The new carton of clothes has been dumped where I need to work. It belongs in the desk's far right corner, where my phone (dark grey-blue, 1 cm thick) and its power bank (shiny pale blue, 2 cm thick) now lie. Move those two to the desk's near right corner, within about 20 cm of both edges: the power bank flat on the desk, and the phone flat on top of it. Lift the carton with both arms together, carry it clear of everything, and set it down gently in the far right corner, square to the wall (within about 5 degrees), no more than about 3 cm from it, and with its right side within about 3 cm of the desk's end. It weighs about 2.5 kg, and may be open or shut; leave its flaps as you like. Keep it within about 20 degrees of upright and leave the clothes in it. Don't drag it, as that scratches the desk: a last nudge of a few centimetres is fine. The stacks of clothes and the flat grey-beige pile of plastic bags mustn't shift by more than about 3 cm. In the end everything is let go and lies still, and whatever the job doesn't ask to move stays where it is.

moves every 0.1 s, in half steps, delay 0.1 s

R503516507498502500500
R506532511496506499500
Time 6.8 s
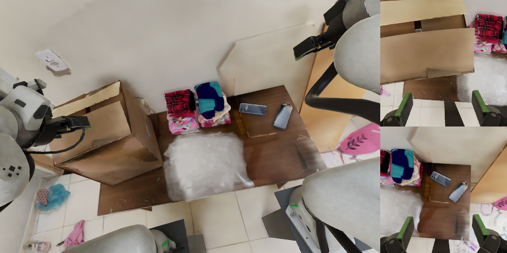C559 R567606360488586549597500524091e589566210 L393609318489588547597499524091e444565176

R514566524492512497500
R523592538490516497500
R535628552489522492500
R543652561485526490500
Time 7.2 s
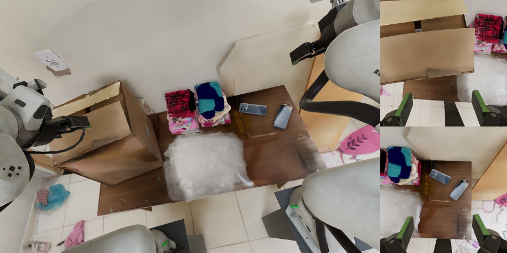C559 R568615362489588547598501520091e587562214 L393609318489588547597499524091e444565176

R549668566484530487500
R548674568480530487500
R546678568480530487500
R544678567479530489500
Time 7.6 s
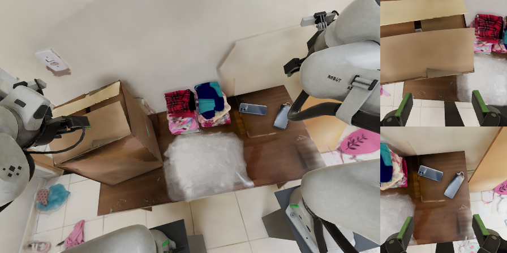C559 R573638370498591541600499506091e581549231 L393609318489588547597499524091e444565176

R540682567479530489500
R538680567479528489500
R534680568479528495500
R530682567477528503500
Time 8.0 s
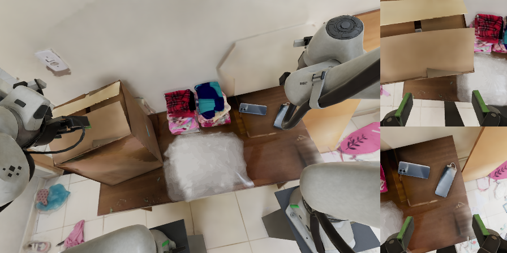C559 R579665377509595531599494491091e575539262 L393609318489588547597499524091e444565176

R528684567478530509500
R528686565478530513500
R525690562480530513500
R525690561480530513500
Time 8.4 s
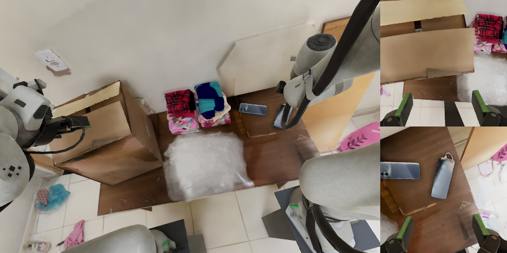C559 R583691383509598518597496476091e578543297 L393609318489588547597499524091e444565176

R524690554482530513500
R522686552482528513500
R517666547484526512500
R516646543486526510500
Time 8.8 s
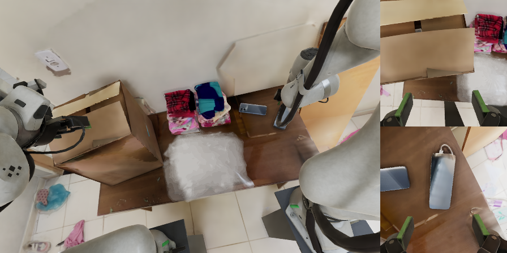C559 R587717387505600506593498463091e585558323 L393609318489588547597499524091e444565176

R509608536491522509500
R504578529495516507500
R499540522497512506500
R496514516499508504500
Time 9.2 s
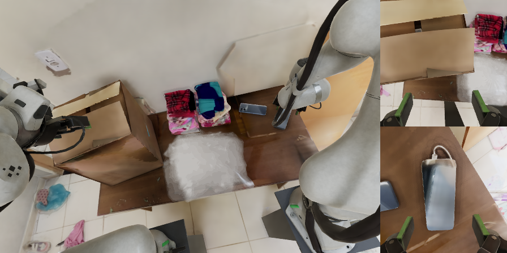C559 R589735391502600500590499456091e589573336 L393609318489588547597499524091e444565176

R494498511499506504500
R495492507499506504500
R495492503
R498494502
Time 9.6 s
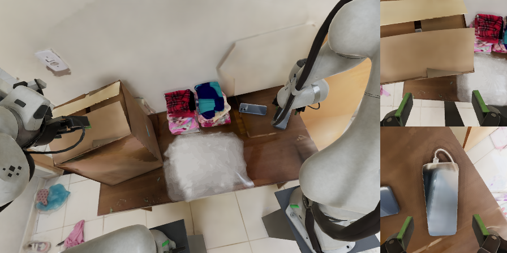C559 R589737393501600500589499454091e590575337 L393609318489588547597499524091e444565176

R498494502
R500494500
R500494500
R500496498
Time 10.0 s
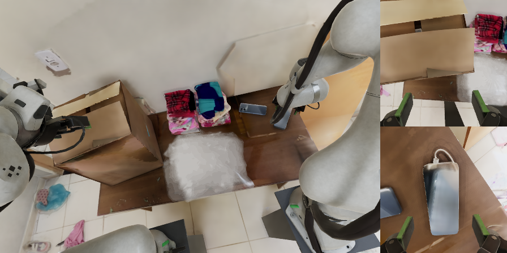C559 R588737393500600500588500452091e590575337 L393609318489588547597499524091e444565176

R500496498
R500496498
R500496498
R500496498
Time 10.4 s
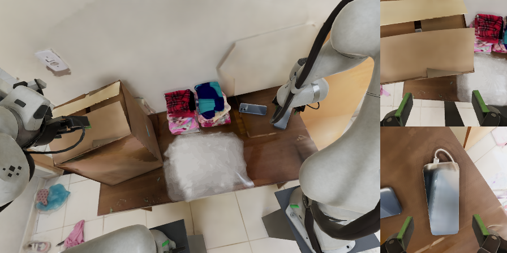C559 R588736393499600500588500452091e591575337 L393609318489588547597499524091e444565176

R500496498
R500496498
R500496498
hold
hold
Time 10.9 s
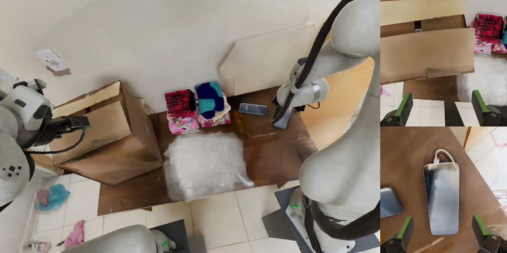C559 R588736393500600500588500452091e591575337 L393609318489588547597499524091e444565176

hold
hold
hold
hold
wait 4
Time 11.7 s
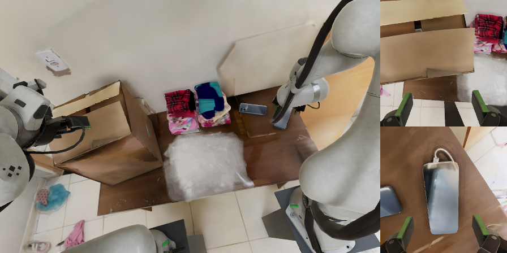C559 R588736393500600499588500452091e590575337 L393609318489588547597499524091e444565176

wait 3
R500516502
R500532502
R500558502500498500500
R500584502
R501592506
R502592514
R503572521
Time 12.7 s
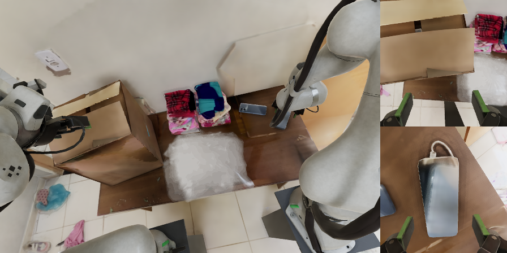C559 R588742390499600498588500453091e590578339 L393609318489588547597499524091e444565176

R505552523
R505536523
R505526521
R504522517
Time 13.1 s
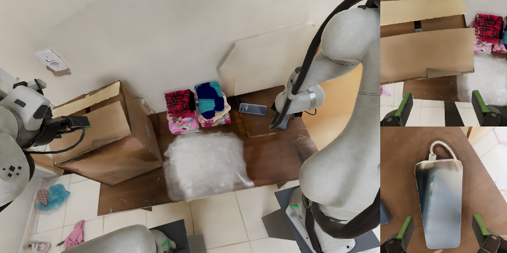C559 R588747391499600499588500453091e590583342 L393609318489588547597499524091e444565176

R501520508
R499514504502500498460
R500506500502500500460
R500500498500500500460
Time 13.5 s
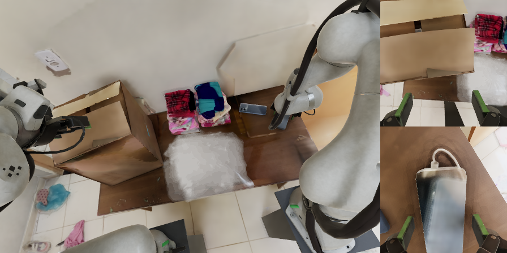C559 R588750393500600500589500454081e590586343 L393609318489588547597499524091e444565176

R500494498500500500460
R500494498500502500460
R500494498500502500460
R500494498500502500460
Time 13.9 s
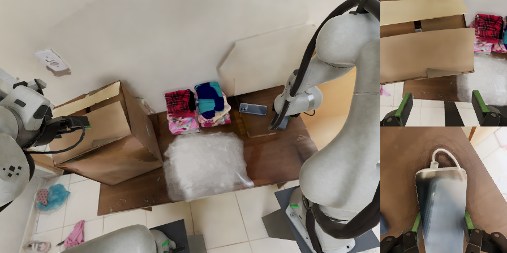C559 R588750393500600500589500454063e589587344 L393609318489588547597499524091e444565176

R500494498
R500494498
R500494498
R500494498
R500494498
R500494498
R498494498
R498494498
R498494498
R498494498
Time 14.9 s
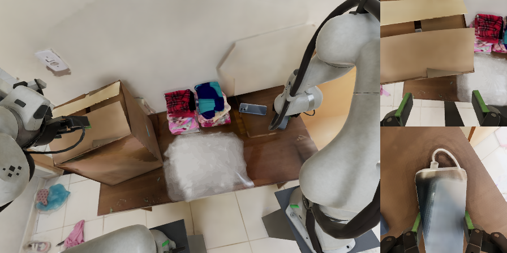C559 R588750393500600500588500453063e589586344 L393609318489588547597499524091e444565176

R498494498
R499494496
R499496496
R499498496
hold
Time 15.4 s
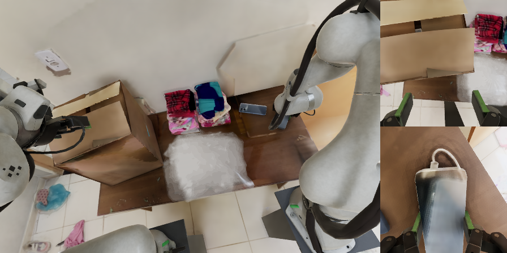C559 R588750393500600500588500453063e589586343 L393609318489588547597499524091e444565176

hold
hold
R500470500
R500440500
R502410476500510500490
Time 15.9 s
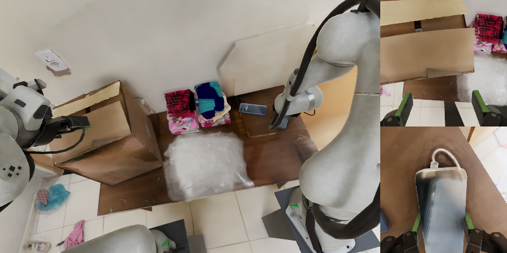C559 R588749393500600500588500453063e589584342 L393609318489588547597499524091e444565176

R504388448498522500490
R510412396498550502490
R514442352498572502490
R521476325498588502490
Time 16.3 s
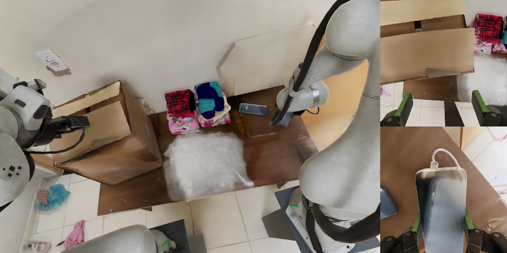C559 R589736386500600501580500440063e588574337 L393609318489588547597499524091e444565176

R524498316500592500490
R521510321500590498490
R520514331500588498490
R516528369500574498490
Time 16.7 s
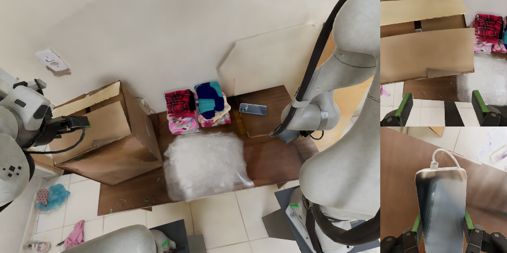C559 R592736358499600499544500410063e588568332 L393609318489588547597499524091e444565176

R515542403502560498490
R512556451502538500490
R504570484502520500490
R499568504502510502490
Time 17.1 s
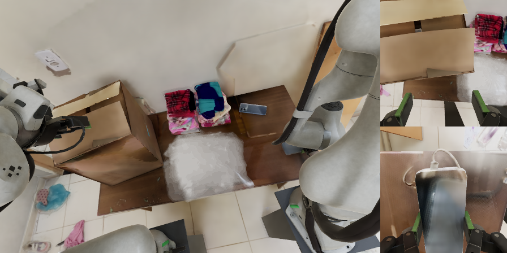C559 R594738342501600499516499401063e590571334 L393609318489588547597499524091e444565176

R498562516504504503490
R499554522
R499550522
R499540520
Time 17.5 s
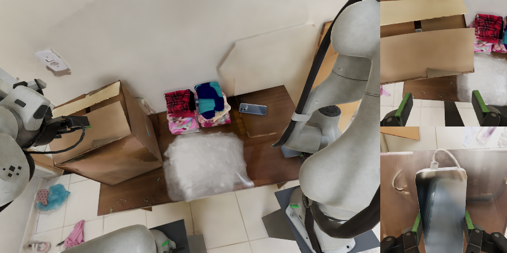C559 R594744340500600499514498401063e592577338 L393609318489588547597499524091e444565176

R499534520
R499528518
R497524518
R497524518504502501521
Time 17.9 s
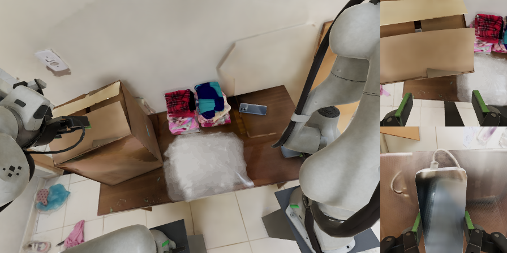C559 R594746341500600499514499401063e593579339 L393609318489588547597499524091e444565176

R497524518504502501521
R498522514502502500521
R499520508500500500513
R500514502
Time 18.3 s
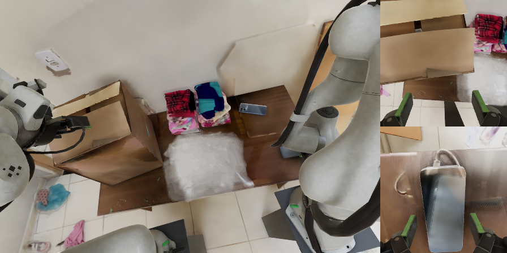C559 R594747343500600500513500401083e593581340 L393609318489588547597499524091e444565176

R502508500
hold
R500496498
R500494498
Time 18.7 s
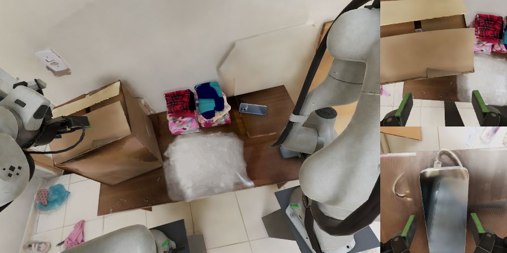C559 R594749343500600500513500401084e594583341 L393609318489588547597499524091e444565176

R500494498
R500494498
R500494498
R500494498
R500494498
R500494498
R500494498
R500494498
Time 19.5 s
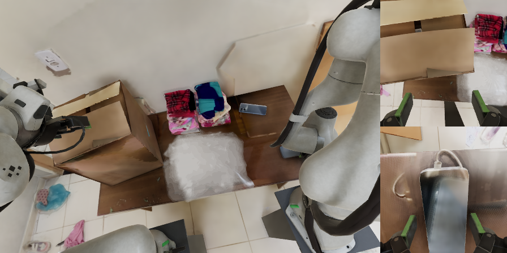C559 R594749343500600500513500401084e594583341 L393609318489588547597499524091e444565176

R500494498
R500494498
R500494498
R500494498
R500494498
R500496500
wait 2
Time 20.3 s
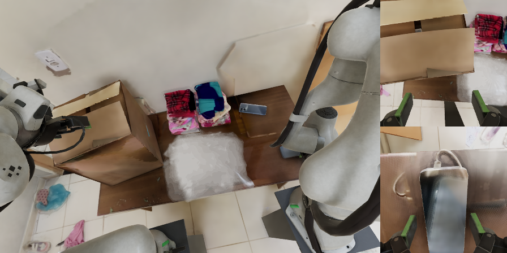C559 R594748343500600500514500401084e593582341 L393609318489588547597499524091e444565176

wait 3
R500474498
R500444498
R489410517500504502507
R476382535500506502507
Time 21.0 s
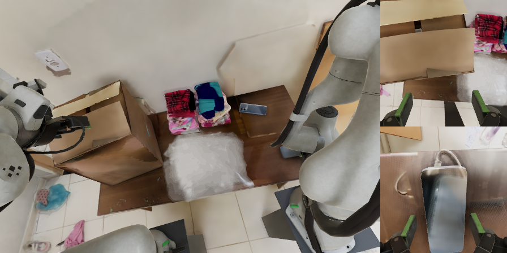C559 R594746343500600500514500401084e592579339 L393609318489588547597499524091e444565176

R448400577500514500507
R423426610502520500500
R403462633502526500500
R395494646502528500500
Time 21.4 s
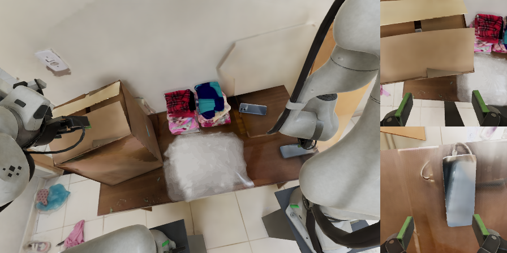C559 R588732353501600500508500400091e584565330 L393609318489588547597499524091e444565176

R399516655500528502500
R409526660500530500500
R420534664500530500500
R424542664500530498500
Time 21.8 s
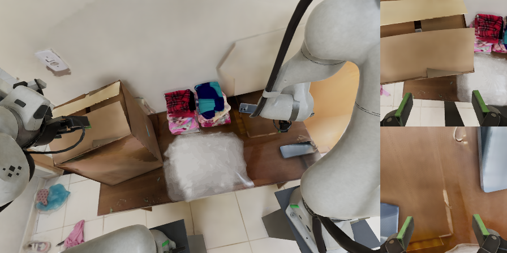C559 R571728373499600500496500400091e569563329 L393609318489588547597499524091e444565176

R426548665499530496500
R428552663499530496500
R436554652499526496500
R446554639501524496500
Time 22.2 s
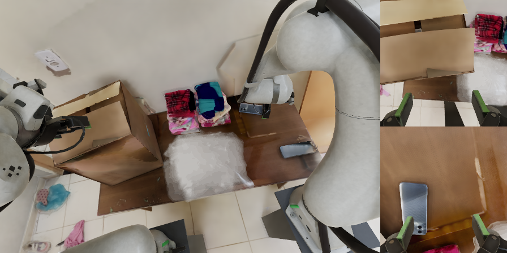C559 R556728393498600500482499402091e559569332 L393609318489588547597499524091e444565176

R469552613501520496500
R484548589501516494500
R503544561501512494500
R514540541501508494500
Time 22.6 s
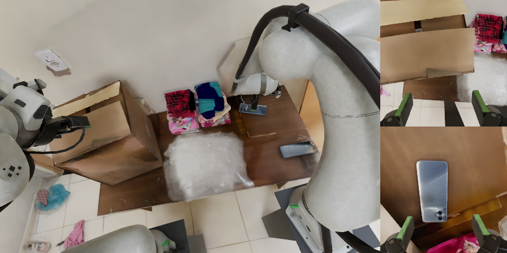C559 R548730407498600500475499403091e553575335 L393609318489588547597499524091e444565176

R518536527501506496500
R521534521501506496500
R521532519501504496500
R521532519501504496500
